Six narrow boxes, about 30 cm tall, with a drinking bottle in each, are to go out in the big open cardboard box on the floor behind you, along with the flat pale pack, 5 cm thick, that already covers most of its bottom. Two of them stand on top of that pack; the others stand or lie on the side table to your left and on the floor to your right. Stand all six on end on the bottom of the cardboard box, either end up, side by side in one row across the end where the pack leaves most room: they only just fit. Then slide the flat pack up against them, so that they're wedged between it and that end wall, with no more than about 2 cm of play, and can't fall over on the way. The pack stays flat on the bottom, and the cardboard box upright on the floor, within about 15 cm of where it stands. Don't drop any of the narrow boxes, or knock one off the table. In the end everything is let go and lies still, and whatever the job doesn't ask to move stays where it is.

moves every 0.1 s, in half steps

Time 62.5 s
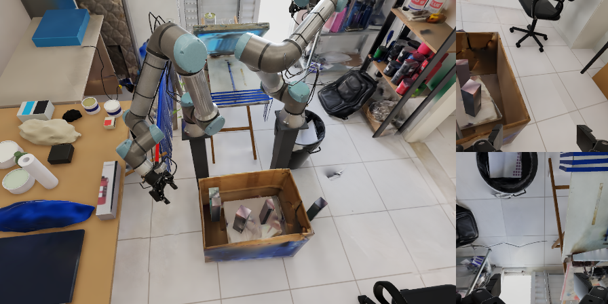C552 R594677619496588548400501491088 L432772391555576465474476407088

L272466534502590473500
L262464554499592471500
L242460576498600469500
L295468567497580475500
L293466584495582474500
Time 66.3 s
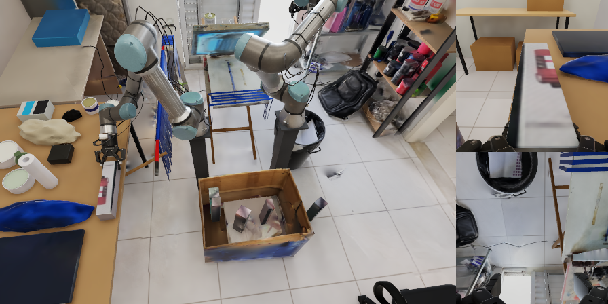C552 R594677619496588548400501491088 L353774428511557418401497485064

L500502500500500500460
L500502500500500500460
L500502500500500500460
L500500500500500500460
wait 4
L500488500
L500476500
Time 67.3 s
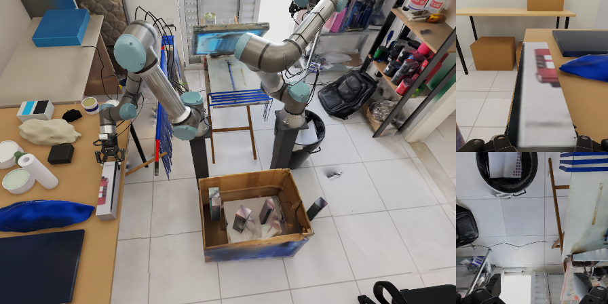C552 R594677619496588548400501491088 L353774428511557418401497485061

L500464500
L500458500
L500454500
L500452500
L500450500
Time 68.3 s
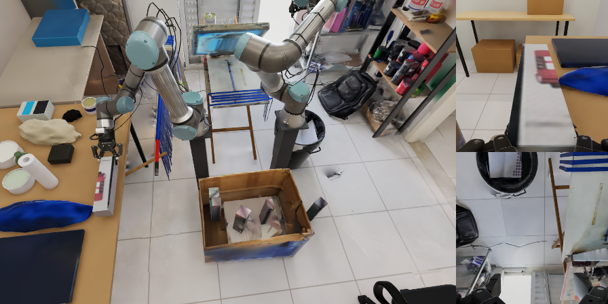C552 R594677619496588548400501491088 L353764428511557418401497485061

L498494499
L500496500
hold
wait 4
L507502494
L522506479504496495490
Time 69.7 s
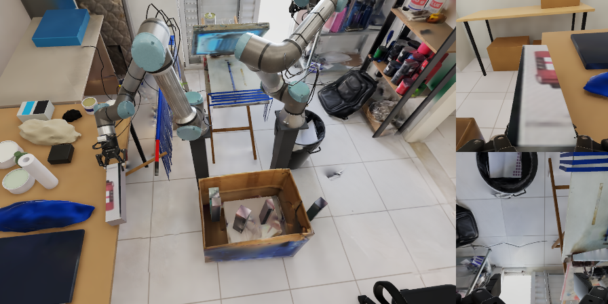C552 R594677619496588548400501491088 L367765417524560424403509476061

L727534373540458460490
L685526403534468471490
L708528410540464471490
L731530422546462473490
L770532431556456475490
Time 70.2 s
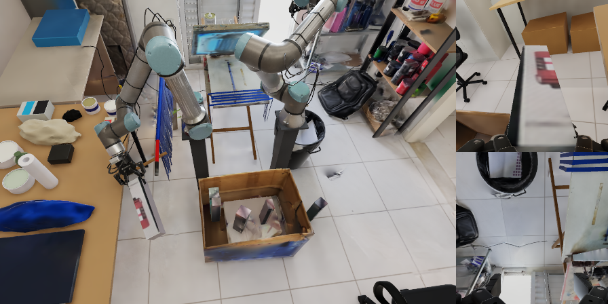C552 R594677619496588548400501491088 L398770401548567444413531463061

L721526450546464482490
L741528467552462484490
L752528486556462490490
L701522496545470495490
L722524513550466499490
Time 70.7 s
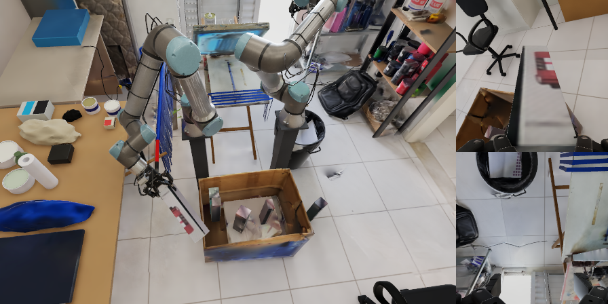C552 R594677619496588548400501491088 L434774395562574474424549458061

L731524532554464505490
L749524552558460511490
L696518548547468511490
L694518564546468514490
L683516575544468520490
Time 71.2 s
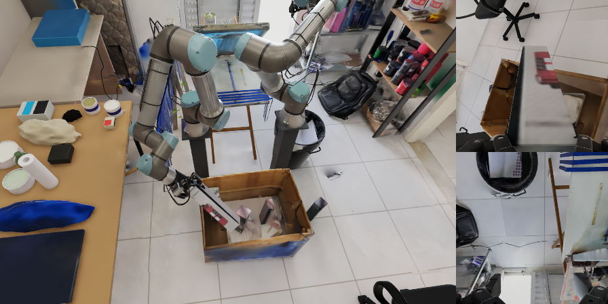C552 R594677619496588548400501491088 L467777401561579506429557459061

L684516588542466524490
L675514595541468527490
L657512597535470530490
L632510591530474527490
L603508577522478524490
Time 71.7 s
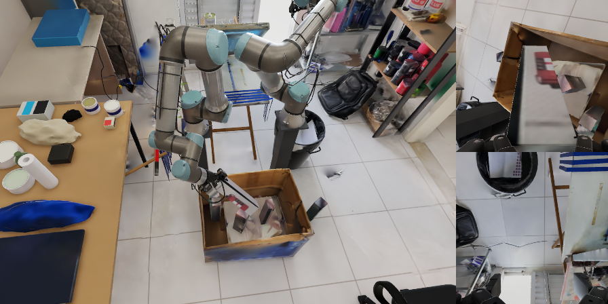C552 R594677619496588548400501491088 L492779415547583531428556459061

L572506557517484518490
L545504538510490513490
L524502521506494507490
L513500512
L505500504
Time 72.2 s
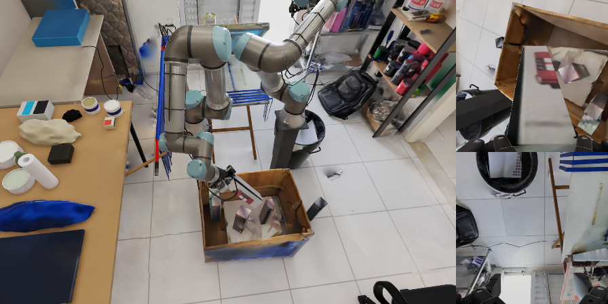C552 R594677619496588548400501491088 L499779421541583537427554458061

hold
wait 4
L499506497
L494522489502502505490
L486550475504504510490
L476584458510506517490
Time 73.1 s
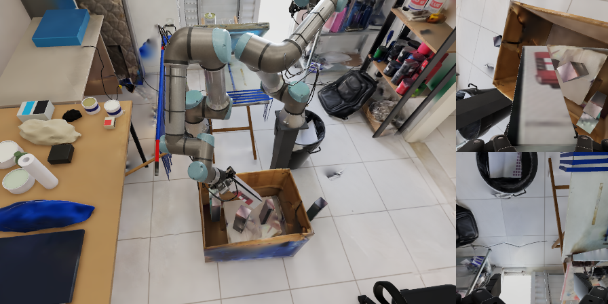C552 R594677619496588548400501491088 L498782420539584539426553459061

L469624444514508523490
L462664435516512530490
L454704432518514535490
L450740436519516542490
L462696454514512534490
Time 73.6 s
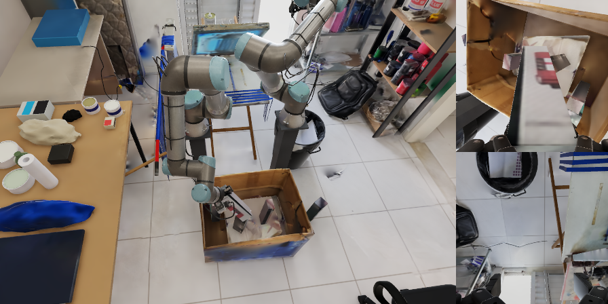C552 R594677619496588548400501491088 L492807410528585544416544468061

L460720466515512537490
L459742483515514538490
L455780499517516544490
L465728507512512535490
L463744526510512539490
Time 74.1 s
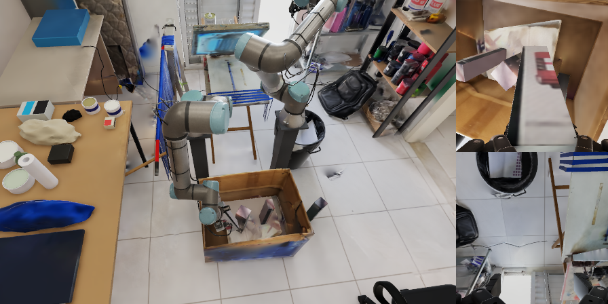C552 R594677619496588548400501491088 L486842407514586549407528477061

L462752545509512541490
L470700542507510531490
L468712558508512533490
L468712573506512533490
L465714585505512535490
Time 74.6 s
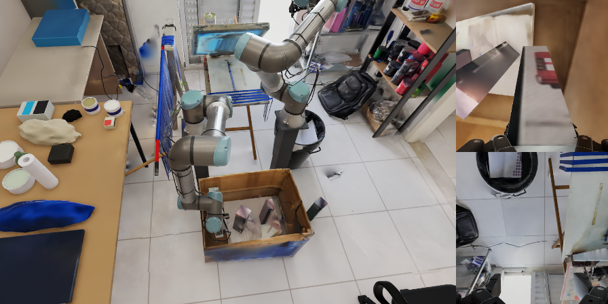C552 R594677619496588548400501491088 L482875414501585553402512483061

L467704592503510534490
L471674587503508529490
L478630571502506522490
L485584548501504513490
L492548529501502509490
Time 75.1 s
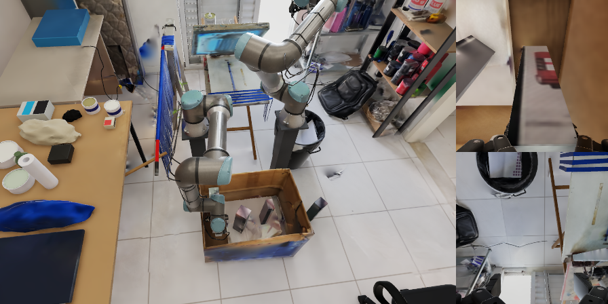C552 R594677619496588548400501491088 L478899426492584554401498487061

L496524516
L499510508
L498504504
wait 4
L500508506
L497518514
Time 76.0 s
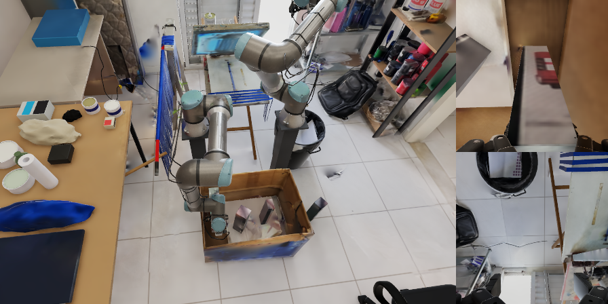C552 R594677619496588548400501491088 L477902427490584554401497488062

L495528522
L495532524
L493534527
L492532531
L492528529
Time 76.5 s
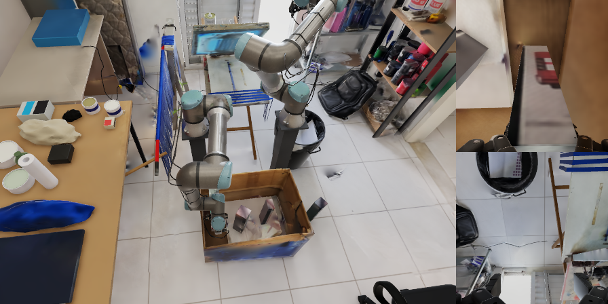C552 R594677619496588548400501491088 L476906431490584554401497488062

L493524523
L495522517
L495518511
L497518507
L497512501501500498527
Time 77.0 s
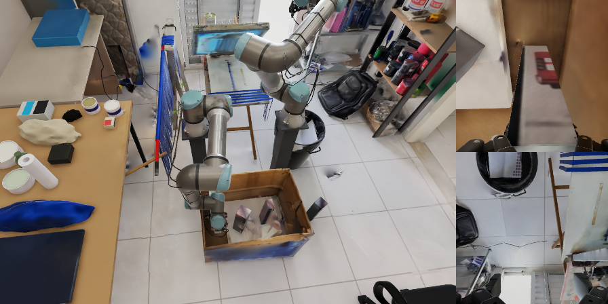C552 R594677619496588548400501491088 L476909434490584554401497488062

L499508502501500498527
L500504500501500498526
L500502500500500500526
L500502500500500500526
L500502500500500500513
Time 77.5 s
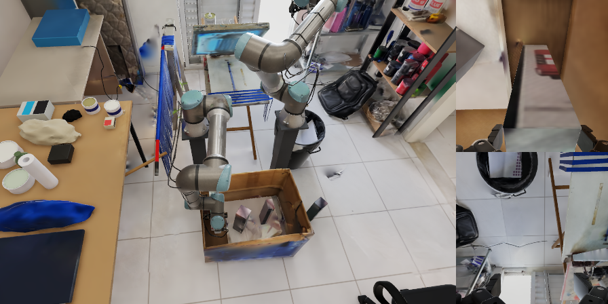C552 R594677619496588548400501491088 L476910434491583554401497488088

hold
hold
hold
hold
hold
hold
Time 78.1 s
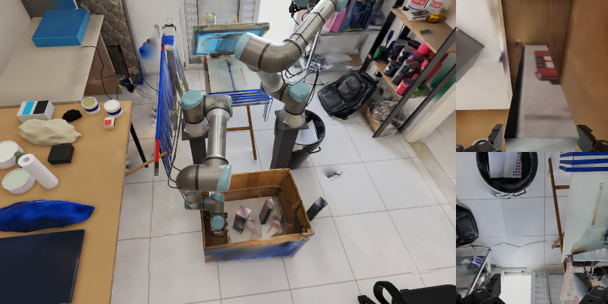C552 R594677619496588548400501491088 L476910434491583554401497488087

hold
L501486498
L501476498
L503464497
L503464497
L504460495
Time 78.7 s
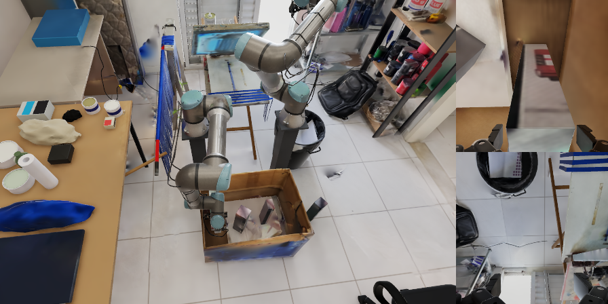C552 R594677619496588548400501491088 L476907434491583554401497488087

L506458496
L506454496
L506460496
L511460494
L516462492
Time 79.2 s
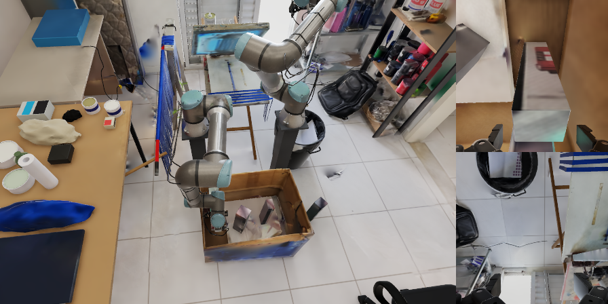C552 R594677619496588548400501491088 L477901433491583554401497488087

L521462487
L520468489
L515476491
L509484495
L505490498
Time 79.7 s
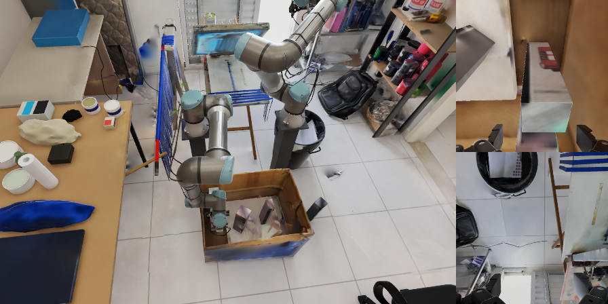C552 R594677619496588548400501491088 L479897432491583554401497488087

L503494499
L503496499
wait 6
L515490491497488497500
L556458473489460491500
L618414453477420482500
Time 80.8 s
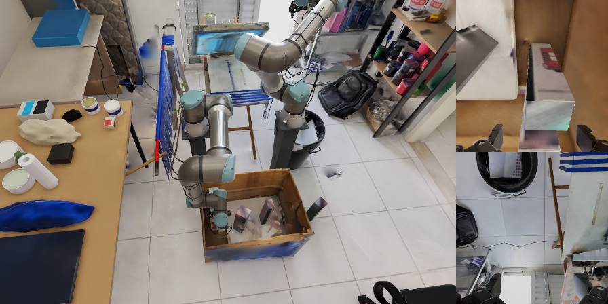C552 R594677619496588548400501491088 L482895430489584552402498482087

L685368448468382474500
L664384457472396478500
L700364476469380475500
L704362499471382475500
L683376512477396478500
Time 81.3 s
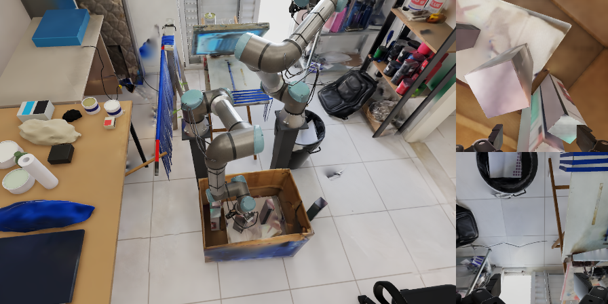C552 R594677619496588548400501491088 L508876424477593528427502431087

L637408515483424484500
L585442513489452489500
L546468508493474495500
L522484505496488498500
L510492502498494499500
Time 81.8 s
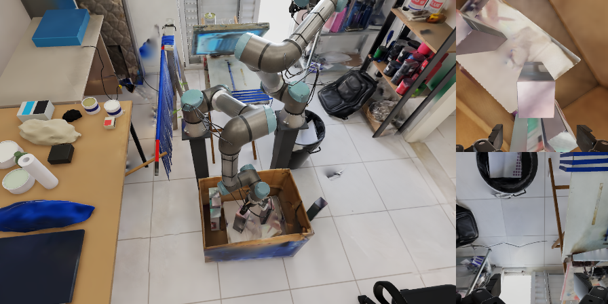C552 R594677619496588548400501491088 L522867426476596516448501415087

L504496500
hold
hold
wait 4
L498514499
L497526501
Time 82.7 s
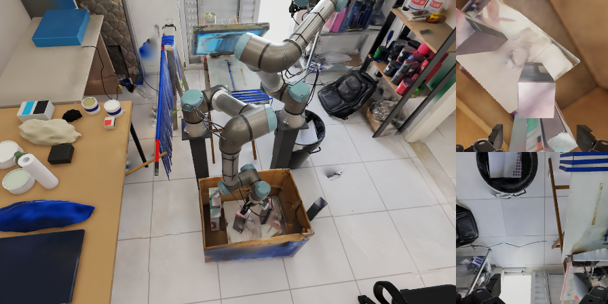C552 R594677619496588548400501491088 L522867426476596516449501414087

L497538501
L497538501
L497542503
L497544503
L497546503
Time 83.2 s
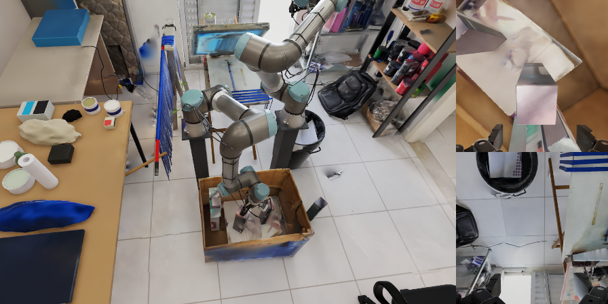C552 R594677619496588548400501491088 L522873426476596516449501414087

L497542503
L497542501
L497544501
L497546501
L498542504
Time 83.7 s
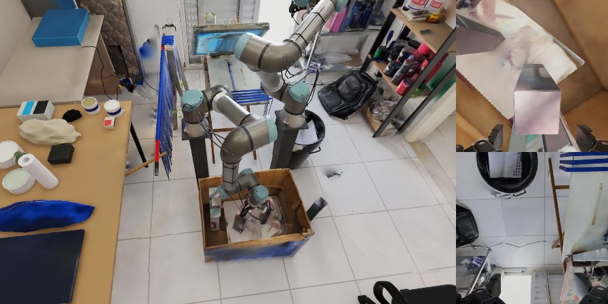C552 R594677619496588548400501491088 L521879427476596516449501414087

L498544504
L498544504
L497546503
L497542503
L497542503
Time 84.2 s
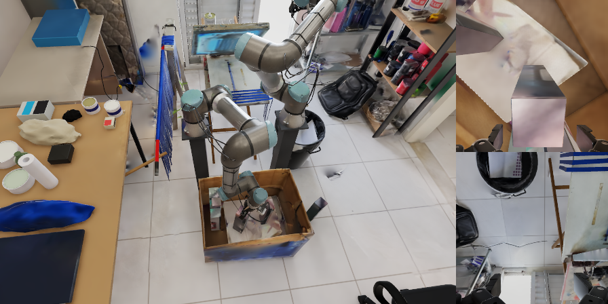C552 R594677619496588548400501491088 L521885427476596516449501414087

L497544503
L497546503
L497542501
L497542501
L499540502
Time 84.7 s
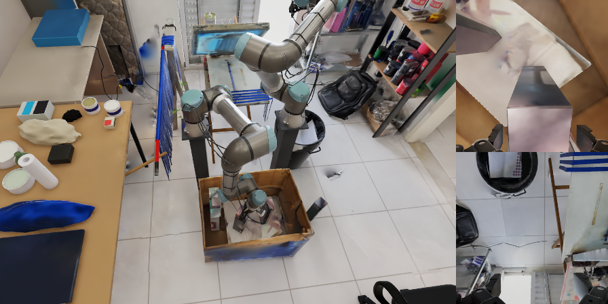C552 R594677619496588548400501491088 L520892427476596516449501414087

L498538504
L498536504
L498532504
L499526502
L499518502500500500460
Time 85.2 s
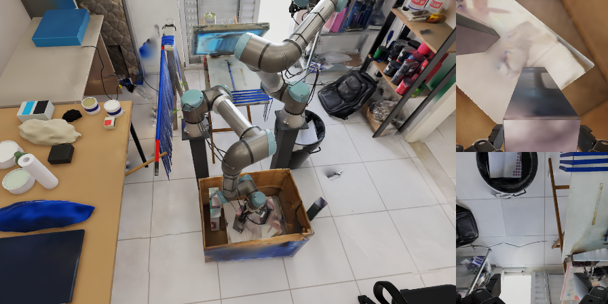C552 R594677619496588548400501491088 L520897428476596516449501414087

L499510502500500500460
L499506502500500500460
hold
L500502500500500500460
L500500500500500500460
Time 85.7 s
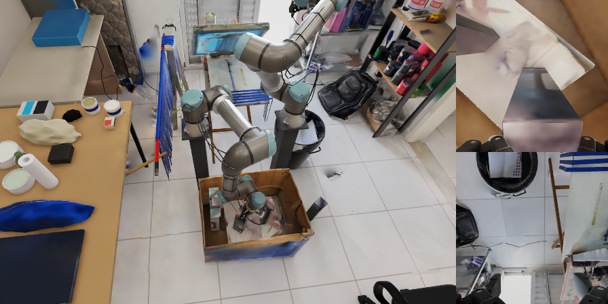C552 R594677619496588548400501491088 L520897428476596516449501414065

L499498502500500500460
L499498502502500501460
L499498502502500501460
hold
hold
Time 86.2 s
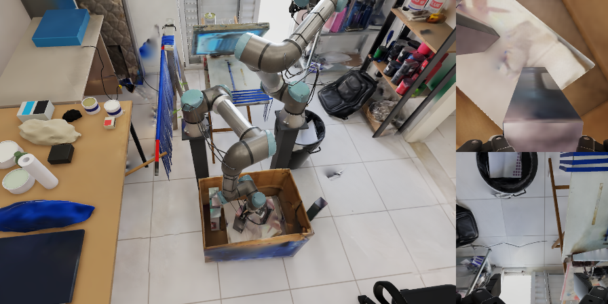C552 R594677619496588548400501491088 L520897428476596516449501414064

hold
hold
L502488501
L503476499
L501472498
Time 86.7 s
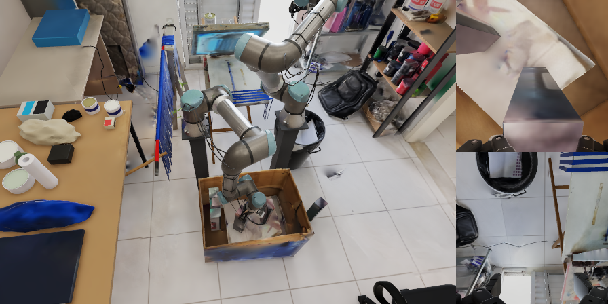C552 R594677619496588548400501491088 L520896428476596517448502414064

L500464500
L500460500
L500464500
L500472500
L500482500
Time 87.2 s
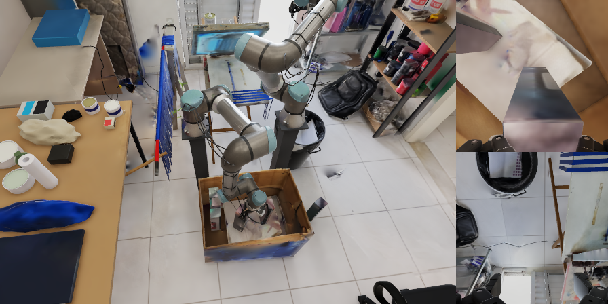C552 R594677619496588548400501491088 L520891428476596517449502414064

L500490500
L500496500
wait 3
L484502487498510499490
L442510457497540501490
L384518420495582502490
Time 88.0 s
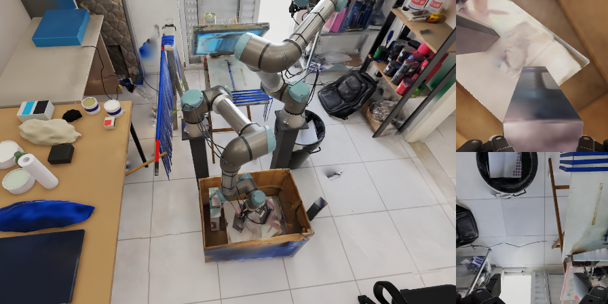C552 R594677619496588548400501491088 L518890426477596517444501417064

L323528393494620504490
L279534386495646507490
L316528410496620505490
L319528426498616506490
L354522449498590504490
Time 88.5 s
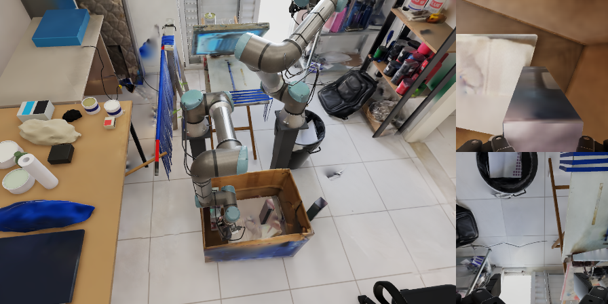C552 R594677619496588548400501491088 L491894411488596526406498465064

L397516467499564502490
L435512480499540502490
L465508490499522502490
L483506495500512500490
L492504499
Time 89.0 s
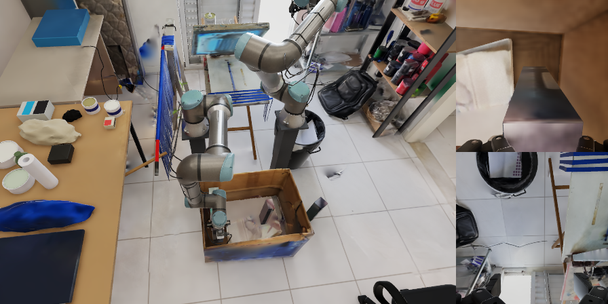C552 R594677619496588548400501491088 L481895408493596528401497487064

L496504500
hold
hold
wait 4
L501510503
L500522506
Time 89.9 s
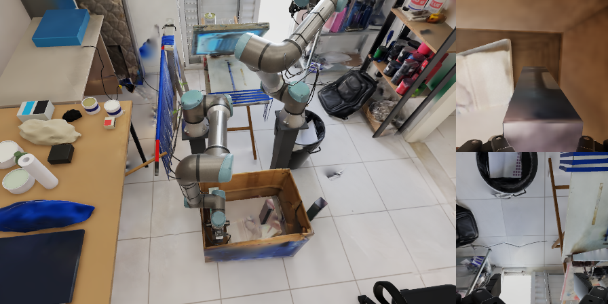C552 R594677619496588548400501491088 L480896408494596528401497488064

L498532510
L497540512
L495544513
L495538511
L492534519
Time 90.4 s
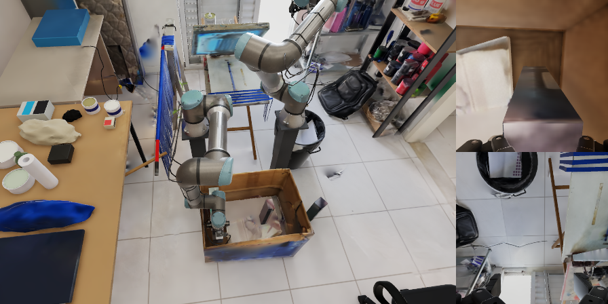C552 R594677619496588548400501491088 L480902410494596528401497488064

L492530525
L490530530
L490524529
L492524525
L494522521
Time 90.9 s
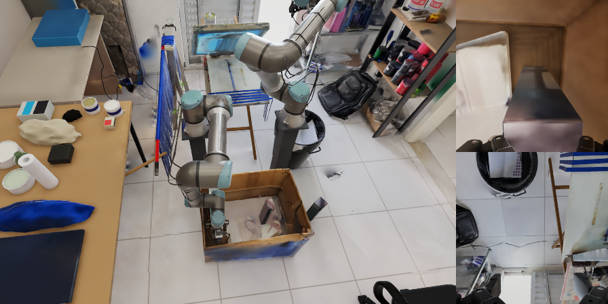C552 R594677619496588548400501491088 L479906413494596528401497488064

L496520516
L496520509
L496514505500500500524
L497510501500500500524
L497506501500500500524
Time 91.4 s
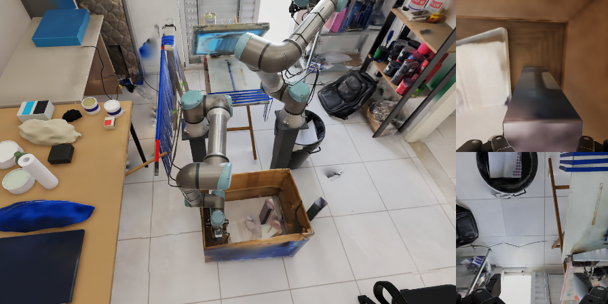C552 R594677619496588548400501491088 L478908415494596528401497488064

L498502499500500500524
L500502500500500500524
L500500500500500500510
hold
hold
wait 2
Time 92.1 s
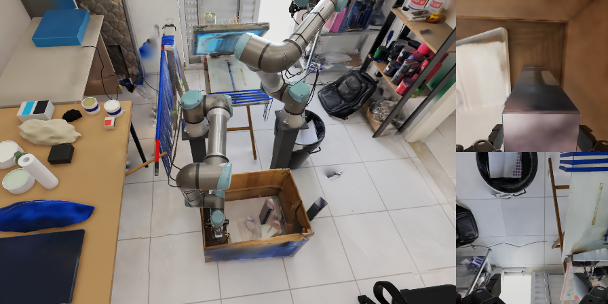C552 R594677619496588548400501491088 L478909415494596528401497488088

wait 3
L500488500
L501476498
L503464497
L502464494
L504462495
